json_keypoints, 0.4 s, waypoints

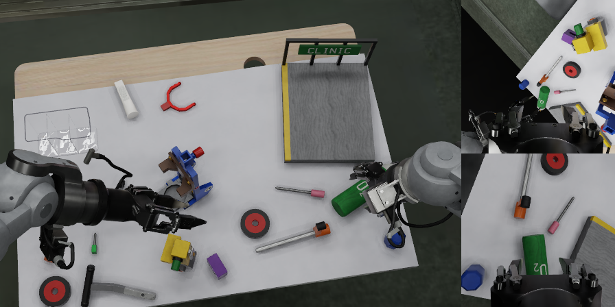R 430 -274 72, 22 19 -96, 90 33 27, 60. L 386 56 252, -3 -77 -64, 69 45 -57, 61. Camera 107 29 1270, 35 -5 -94, -14 -99 0
{"right": {"points": [404.1, -296.6, 187.1, 394.2, -287.3, 61.4, 466.1, -260.7, 82.9]}, "left": {"points": [389.7, 147.5, 328.7, 414.2, 73.9, 228.7, 358.7, 37.4, 274.5]}}

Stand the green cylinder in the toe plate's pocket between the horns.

{"right": {"points": [404.1, -313.0, 180.7, 397.6, -313.7, 54.4, 467.1, -280.5, 75.9]}, "left": {"points": [389.5, 147.4, 328.7, 413.7, 73.5, 228.9, 358.6, 37.4, 274.4]}}
